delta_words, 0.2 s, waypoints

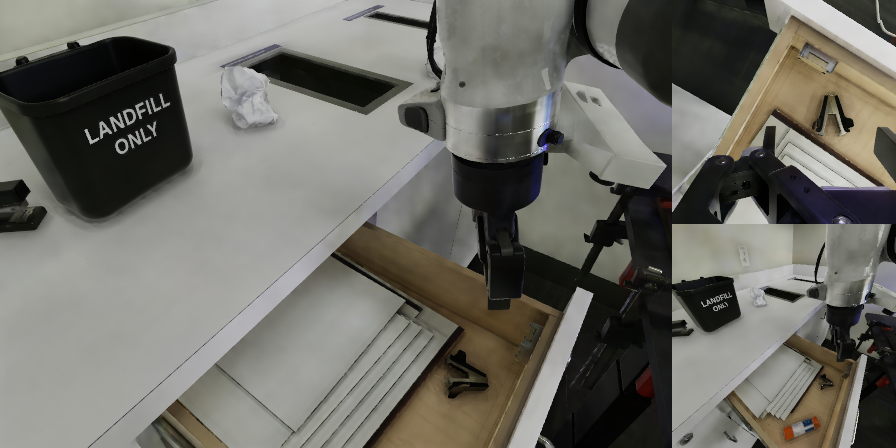R 166 347 313, 20 98 -3, -12 -1 -99, 73. Camera 349, -1 66 76, 100 1 0

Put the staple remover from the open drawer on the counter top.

R left 30 down 61 near 28 tipaway 1 open 1
